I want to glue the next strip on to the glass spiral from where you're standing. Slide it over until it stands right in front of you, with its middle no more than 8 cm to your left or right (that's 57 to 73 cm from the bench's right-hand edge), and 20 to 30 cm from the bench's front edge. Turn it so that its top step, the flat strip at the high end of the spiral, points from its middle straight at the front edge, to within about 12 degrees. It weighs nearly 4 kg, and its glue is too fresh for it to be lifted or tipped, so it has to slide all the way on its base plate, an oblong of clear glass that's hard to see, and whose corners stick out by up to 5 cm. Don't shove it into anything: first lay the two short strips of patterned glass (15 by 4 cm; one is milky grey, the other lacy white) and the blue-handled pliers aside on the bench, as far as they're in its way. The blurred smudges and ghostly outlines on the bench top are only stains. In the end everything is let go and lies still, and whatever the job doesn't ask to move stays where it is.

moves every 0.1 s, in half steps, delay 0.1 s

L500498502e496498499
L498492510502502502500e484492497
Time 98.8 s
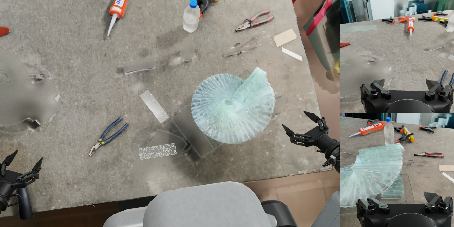C576 R606778315458558570585499552090e592757187 L386775283522557579597497475090e428754163

L498484520501506506500e466484495
L500478529500510508500e450474496
L504472540502512509500e436466495
L509468547502514511500e423454496
L516468552500518510500e412444500
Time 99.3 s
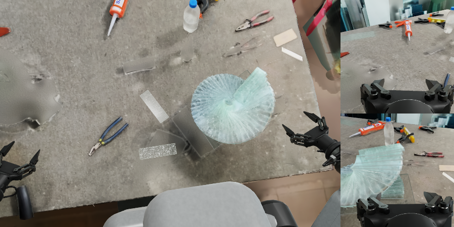C576 R606778315458558570585499552090e592757187 L386767293526556578594506465090e413745163

L527470559500520510500e404434509
L537474561498520510500e401424516
L549484561496520507500e399412526
L559490561493522507500e398404540
L570504555489522506500e401398555
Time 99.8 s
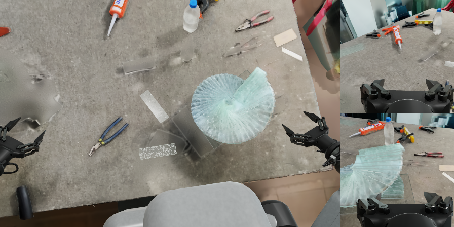C576 R606778315458558570585499552090e592757187 L398760309535560572585511449090e389724171

L575516552487520505500e407392567
L581532541485520505500e416390581
L585544532481518504500e428390593
L583558521477516503500e441392606
L580568510476514507500e455396617
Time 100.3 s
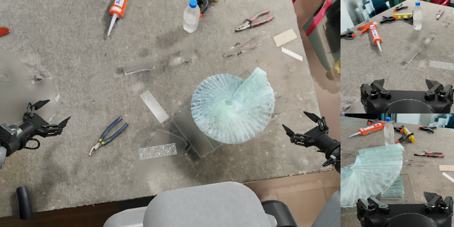C576 R606778315458558570585499552090e592757187 L418768320543571556576506435090e371698194

L572578498474510509500e471404623
L570584486473510511500e484414627
L560586476473508513500e497420632
L548588467472506515500e510430629
L538584465476506518500e521442625
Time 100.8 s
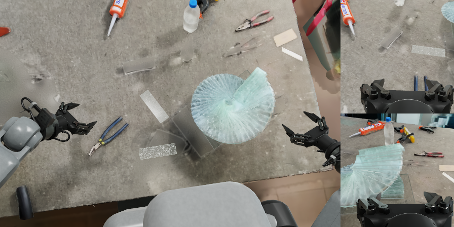C576 R606778315458558570585499552090e592757187 L433786317539584538572498431090e367679222

L527584457476504518500e531454619
L516576454478504518500e535462607
L507568456482504519500e539470598
L502558462484502517500e538478583
L499548463487502516500e537486571
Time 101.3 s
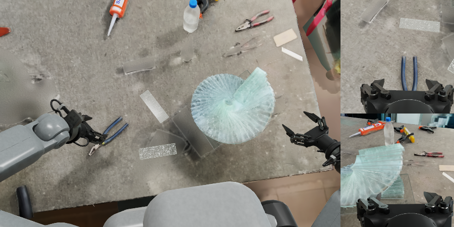C576 R606778315458558570585499552090e592757187 L438803308526594522570497429090e375669248

L496538471489502514500e531490555
L494528478492502511500e525494540
L495516487496502507500e514498523
L495508495e505500507
L499504496
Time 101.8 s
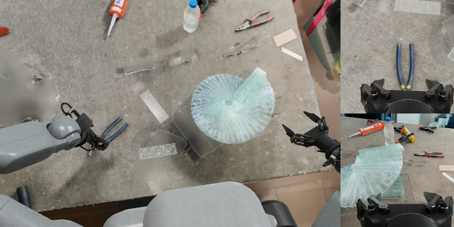C576 R606778315458558570585499552090e592757187 L437809304518597517570499428090e380667258

L501502496
hold
hold
L504524501500500500483
L509546506500500500483
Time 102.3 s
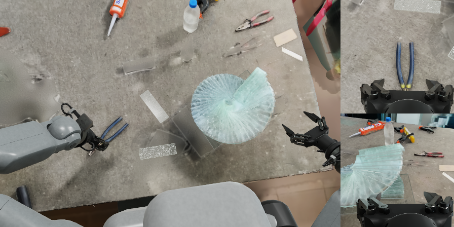C576 R606778315458558570585499552090e592757187 L438812303518597516569499428080e381669261

L509556508498500500488
L506548511
L502538511
L502530511e516516524
L502524509e514512521
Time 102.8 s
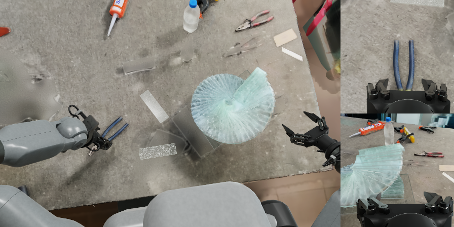C576 R606778315458558570585499552090e592757187 L440822305519597516569498428073e384675267

L499520506
L497518504
L499514504
L501510506
L501510506
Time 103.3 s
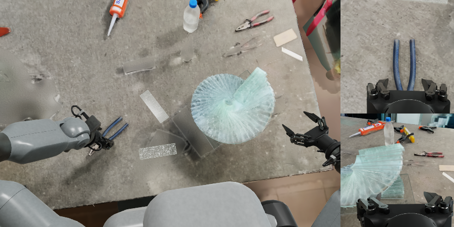C576 R606778315458558570585499552090e592757187 L440826305518597515569498428073e386678270

L501510506
L501510506
L501506506
L499502504
hold
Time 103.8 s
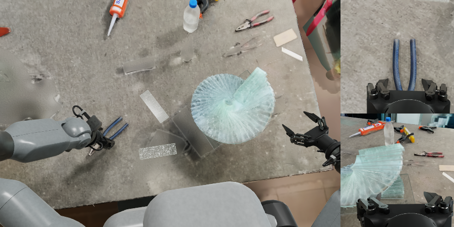C576 R606778315458558570585499552090e592757187 L440827306518597516569498428073e387679271

hold
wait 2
L500500502502500500460
L500500502502500500460
L500500500500500500460
L500500500500500500460
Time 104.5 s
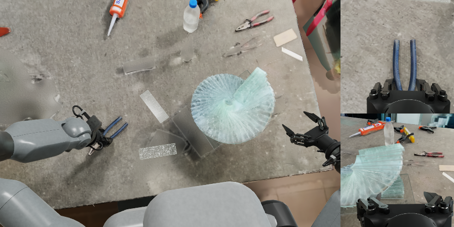C576 R606778315458558570585499552090e592757187 L440827306518597516569499428048e387679271

L500500500500500500460
L500500500500500500460
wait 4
L497468493500502500490
L492436488
L479442473500506498490
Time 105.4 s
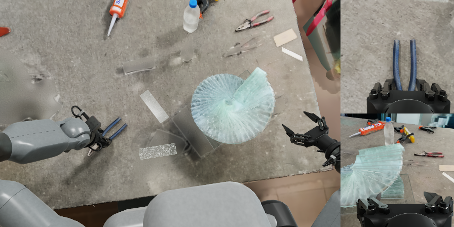C576 R606778315458558570585499552090e592757187 L438821304518597516568499427048e384675266

L468466455500510498490
L459482441500508500490
L461488443500508500490
L461494443500510500490
L457498440500510500490
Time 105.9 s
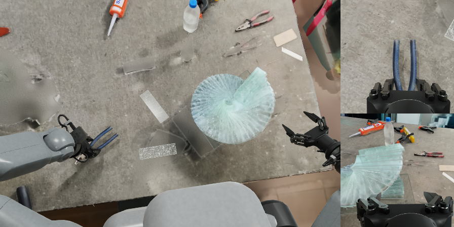C576 R606778315458558570585499552090e592757187 L428817290520597514561499421048e378668254

L459496441500510500490
L459496443500508500490
L459496443498508500490
L462508447498508500490
L468518459500508500490
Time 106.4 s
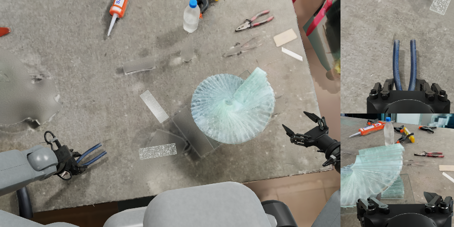C576 R606778315458558570585499552090e592757187 L418818276521597512554499416048e374665245

L472520466
L475516472500504500490
L485510483
L493514494
L498518500
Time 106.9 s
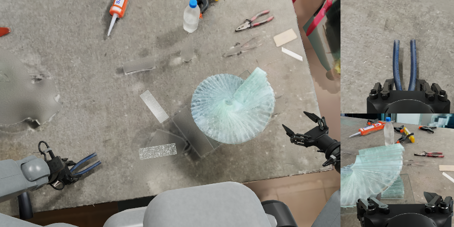C576 R606778315458558570585499552090e592757187 L414822271521597511552498415048e373667244

L498518502
L497514504
L499512504
L499510504
L499510504
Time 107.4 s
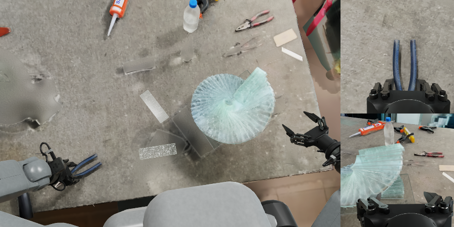C576 R606778315458558570585499552090e592757187 L414826271521597511552498415048e373670245

L497510504
L497510504
L499504504
L499500504
L499500504
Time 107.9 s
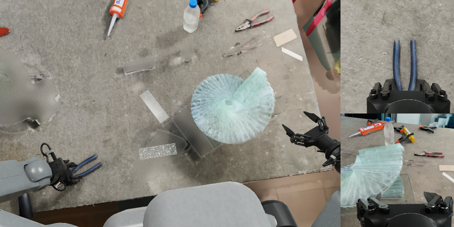C576 R606778315458558570585499552090e592757187 L414827271521597511552498415048e373671246

hold
L501500504
L499498504
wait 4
L500500500500500500521
L500500500500500500521
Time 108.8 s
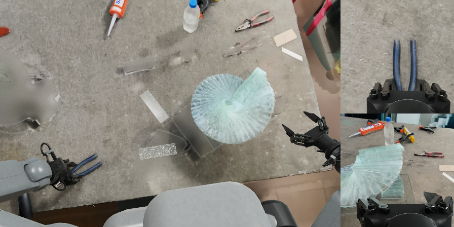C576 R606778315458558570585499552090e592757187 L414827271521597512552499415056e373671246

L500500500500500500519
L500500500500500500506
hold
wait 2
L502470498
L507438495500504500500
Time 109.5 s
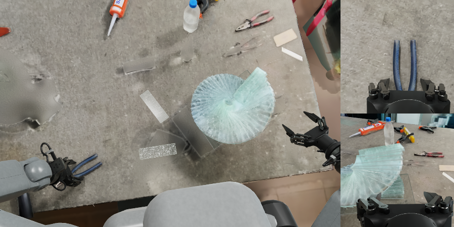C576 R606778315458558570585499552090e592757187 L414823271521597512552499414068e374670246

L538452506500508500500
L563480513500510500500
L578492516500510498500
L577494514498510498500
L579498514498512500500
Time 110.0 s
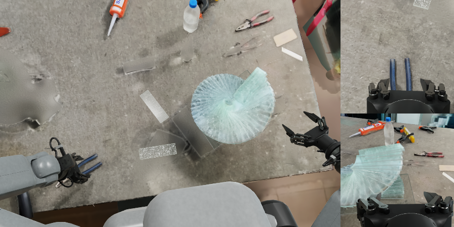C576 R606778315458558570585499552090e592757187 L426818274522597510546499411068e376666250

L576498518500512500500
L578498516500512498500
L576500516498510498500
L577500514498510498500
L576498516500512500500
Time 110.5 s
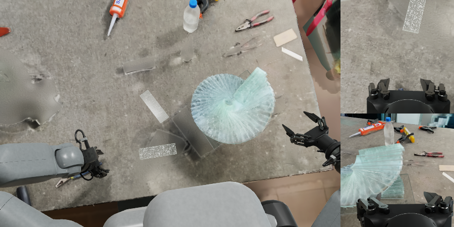C576 R606778315458558570585499552090e592757187 L446818280522597508536499407068e384671264

L576498516500512500500
L576498516500512498500
L574500515500510498500
L574500519500510500500
L574500519500512500500e561504560
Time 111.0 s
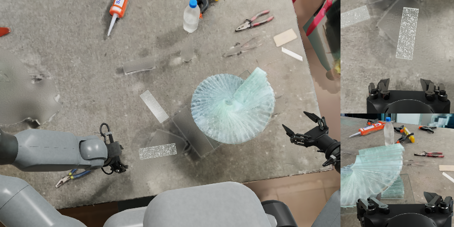C576 R606778315458558570585499552090e592757187 L465818284523597505527499404068e394674277

L573500521500512498500e568500559
L567500520500510500500
L558500518500508500500
L546500514500506498500
L535500509500504500500e544494525
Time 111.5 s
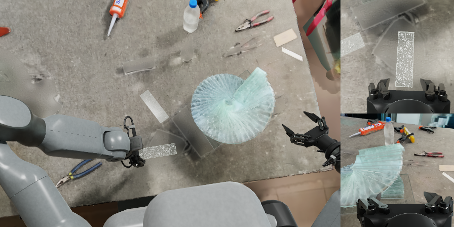C576 R606778315458558570585499552090e592757187 L478817288524597504520499402068e406675287

L531500506500504500500e546490526
L525500509
L517502508500502500500
L517500506
L516500503
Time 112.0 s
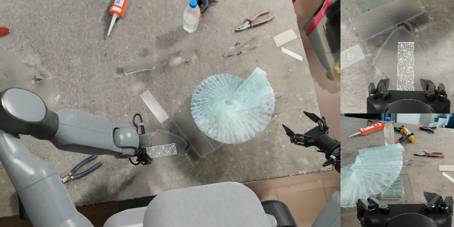C576 R606778315458558570585499552090e592757187 L484817290524597504517499402068e413674291

L514500503500502500500
L512502500
L512502500
L512502500498502500500e515498507
L510500502
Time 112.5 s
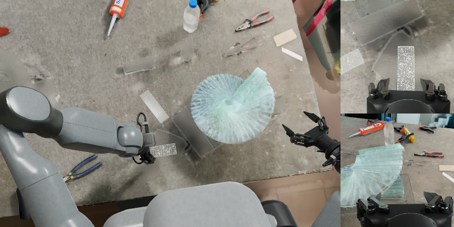C576 R606778315458558570585499552090e592757187 L487817290525597503516499401068e415675292

hold
hold
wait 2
L504518499
L508532500
L509536498
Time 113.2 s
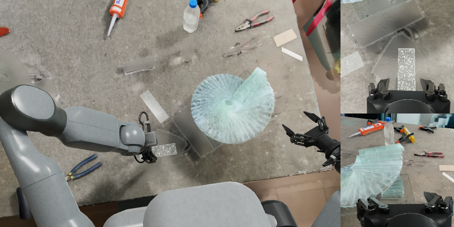C576 R606778315458558570585499552090e592757187 L488820290525597502516498401068e417676293

L504524499
L504518499
L506518499
L506518499e496526501
L504516499e494524499
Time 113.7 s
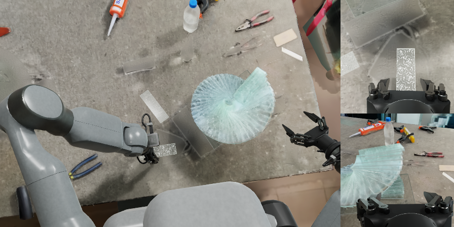C576 R606778315458558570585499552090e592757187 L489825290524597502515499401068e419681295

L506512499
L506510501
L506510501
L506510499
L506508499
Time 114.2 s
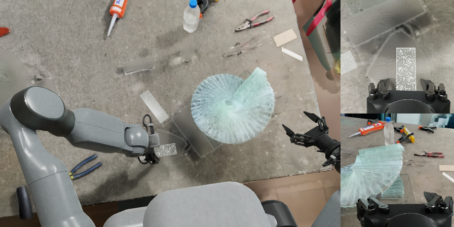C576 R606778315458558570585499552090e592757187 L490828290524597502516498401068e419684295

L504504499
hold
hold
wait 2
L502500500500502500460
L502500500500502500460
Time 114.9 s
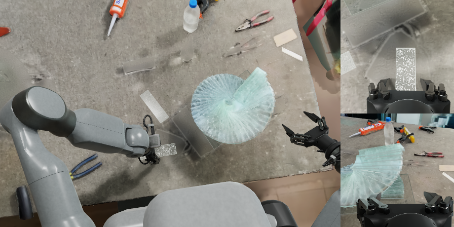C576 R606778315458558570585499552090e592757187 L490828291524597503515499401058e419685295

L500502498500500500460
L499502494498500500460
L499502494498500500460
L499502494500500500460
L497502495
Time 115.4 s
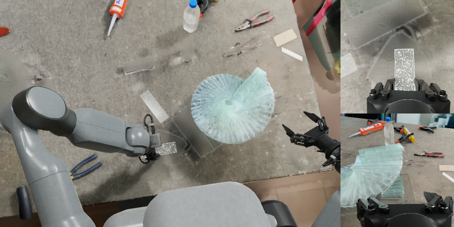C576 R606778315458558570585499552090e592757187 L491828291525597503515499401043e419685295

L499502496
L499502496
L497502495
L497502495
L499502496
L499502496
L497502495
L497502495
L499502496
L499502496
L497502495
L497502495
L491468502
L484432509498502502490
L466440534500504500490
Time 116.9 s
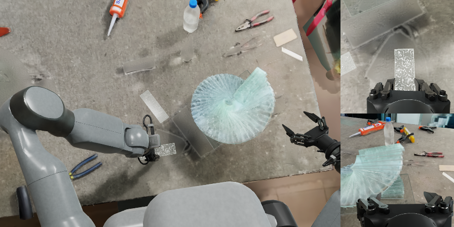C576 R606778315458558570585499552090e592757187 L488823290524597501515498401043e417681294

L455468550502506498490
L438486555502506500490
L456490544
L458494544504502503490
L452496545502504500490
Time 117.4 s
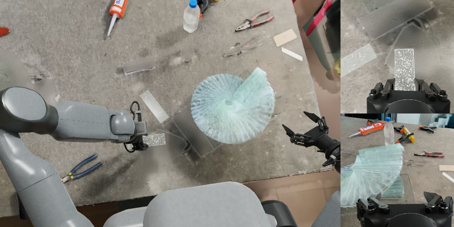C576 R606778315458558570585499552090e592757187 L477818300525597500509497400043e412671290

L438496561504504501490
L453496548
L458496544502504500490
L451496549502506500490
L436496562504504503490
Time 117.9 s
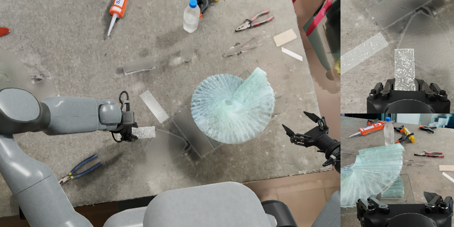C576 R606778315458558570585499552090e592757187 L467818309525597499505498400043e410669288

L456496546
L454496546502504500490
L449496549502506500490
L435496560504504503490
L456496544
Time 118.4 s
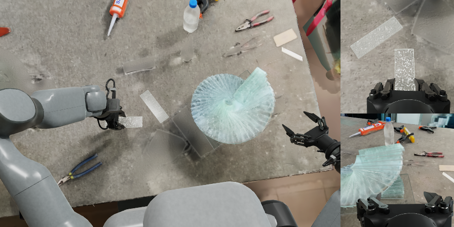C576 R606778315458558570585499552090e592757187 L454818321525597498500498400041e409669287

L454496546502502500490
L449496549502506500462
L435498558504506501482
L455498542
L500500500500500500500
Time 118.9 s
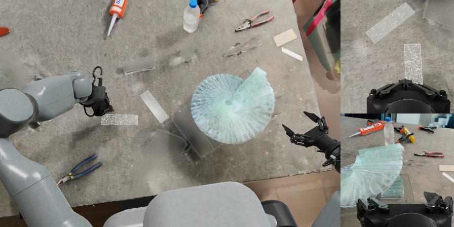C576 R606778315458558570585499552090e592757187 L443817330525597498496499400000e408670287

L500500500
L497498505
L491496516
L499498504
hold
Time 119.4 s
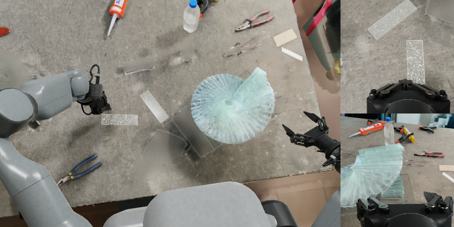C576 R606778315458558570585499552090e592757187 L443818329525597498496499400004e408671287

hold
L510504492502498500540
L521508478502498502540
L529512467502498500540
L531512470502498500540
L520506482500500500528
L517512489500500500515
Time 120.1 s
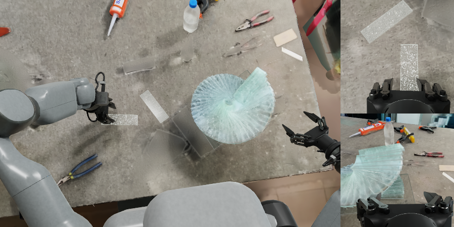C576 R606778315458558570585499552090e592757187 L448821324524597499498500400066e408671288

L516518493
L517520489
L511512494
L508510500
L505510503
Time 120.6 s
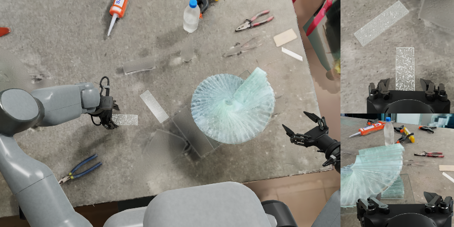C576 R606778315458558570585499552090e592757187 L450825322524597499498499400068e409674289

L505510503
L505510505
L505510505
L503508505
L505508505
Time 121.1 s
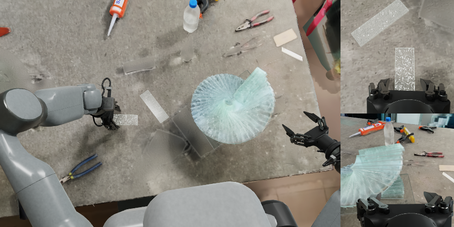C576 R606778315458558570585499552090e592757187 L451827322524597499498499400068e410676290

L505504505
L503502505
L501498504
L501498504
L503498505
L503498505
L501498504
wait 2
L500500500500500500460
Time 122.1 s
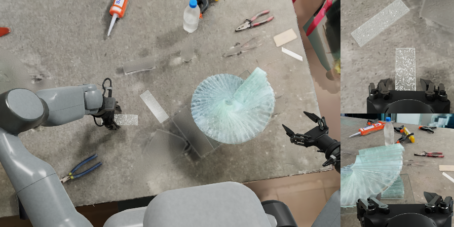C576 R606778315458558570585499552090e592757187 L451828322524597499498500400068e410677290

L500500500500500500460
L500500500500500500460
L500500500500500500460
L500500500500500500460
L500500500500500500460
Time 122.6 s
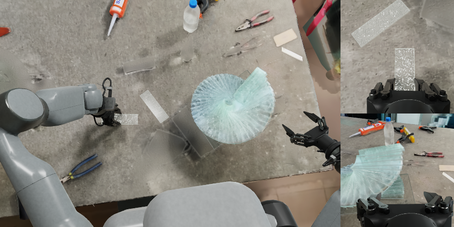C576 R606778315458558570585499552090e592757187 L451828322524597499498500400043e410675290

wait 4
L495478505
L490456510
L468460528500502500490
L451478539500506500490
L452492533
